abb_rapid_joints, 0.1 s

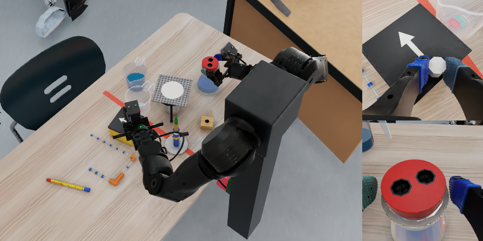R joints 3 50 -36 75 56 -4 21, 340 -294 124, 94 5 -34, 5 -100 0, 77. L joints -35 -27 57 62 -43 -1 15, 403 56 82, 65 -41 -64, -54 -84 0, 16. Camera -186 544 1206, 35 -44 -83, -78 -63 1
T_ROB_R: MoveAbsJ [2.6,49.6,-35.8,75.0,56.0,-4.2,20.6], vmax, fine, tool0;
T_ROB_R: g_MoveTo 77.1;
T_ROB_L: MoveAbsJ [-34.7,-26.8,56.8,62.3,-43.2,-1.4,15.1], vmax, fine, tool0;
T_ROB_L: g_MoveTo 15.9;

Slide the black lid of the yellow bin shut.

T_ROB_R: g_MoveTo 78.4;
T_ROB_L: MoveAbsJ [-34.6,-27.2,56.7,62.7,-43.4,-1.4,15.5], vmax, fine, tool0;
T_ROB_L: g_MoveTo 0.0;
